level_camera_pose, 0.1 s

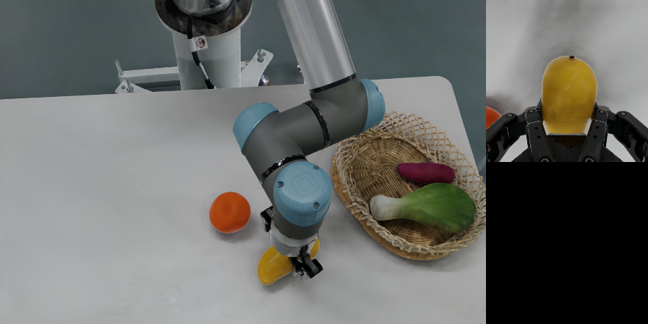R 82 946 300, 0 100 0, 57 1 -82, 59. Camera 973, 0 89 46, 100 0 0
R520737325500600500557501418059

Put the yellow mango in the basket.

R520730325500600500557500418019
